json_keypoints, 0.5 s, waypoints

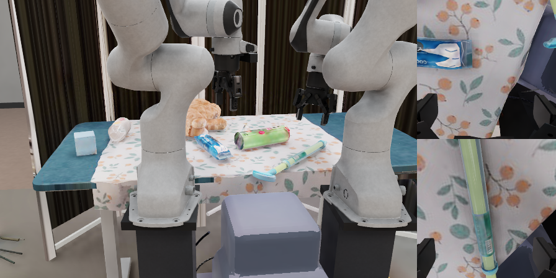R 315 -191 131, -15 16 -98, -72 -69 -1, 85. L 236 89 201, 0 1 -100, -89 -45 0, 85. Camera -906 119 458, 95 2 -30, 2 -100 -1
{"right": {"points": [332.2, -210.3, 247.9, 352.8, -154.7, 131.1, 276.8, -227.0, 130.5]}, "left": {"points": [235.3, 87.9, 320.9, 188.6, 65.2, 200.6, 282.4, 112.1, 201.1]}}

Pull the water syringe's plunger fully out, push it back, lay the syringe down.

{"right": {"points": [343.4, -200.3, 207.3, 352.4, -140.4, 91.2, 286.2, -221.8, 91.5]}, "left": {"points": [162.6, -22.6, 226.9, 127.1, -61.3, 106.9, 197.7, 16.3, 106.9]}}
